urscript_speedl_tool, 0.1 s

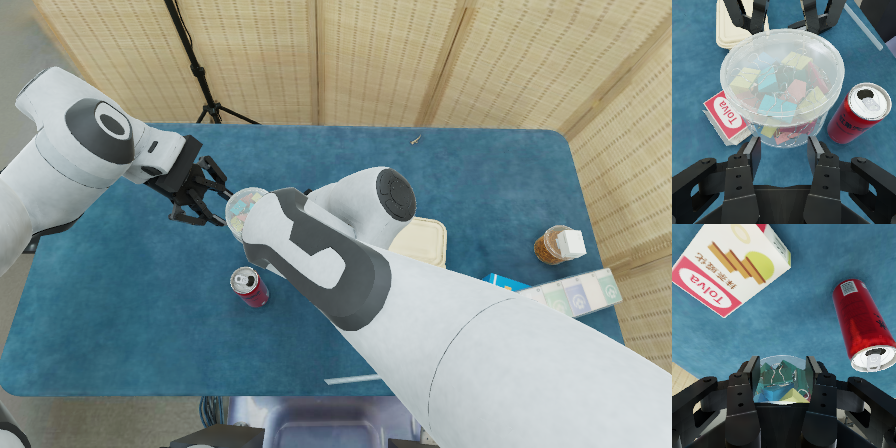R -90 648 272, -53 82 20, -31 3 -95, 41. L -205 633 308, 55 82 -14, -30 3 -95, 41. Camera 840, 2 92 40, 100 -2 0

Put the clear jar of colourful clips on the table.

speedl(in_tool([-0.053, 0.048, 0.014, -0.07, 0.00, -0.10]), a=5) # right
rq_move(130) # right
speedl(in_tool([-0.033, 0.059, -0.046, 0.10, 0.00, -0.14]), a=5) # left
rq_move(130) # left
